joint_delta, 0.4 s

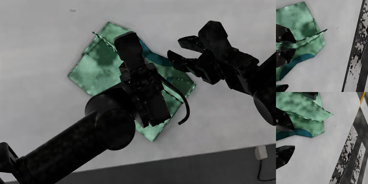R joints -15 -42 31 -102 -38 40 9, 513 -160 113, 58 47 -66, 61 -79 -3, 32. L joints -40 13 -70 -90 90 7 81, 486 -38 136, 60 6 -80, 22 -97 9, 11. Camera 139 8 1161, 26 -4 -96, -17 -99 0

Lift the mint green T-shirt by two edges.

R446574546591540491513501 L489539513413540528575489
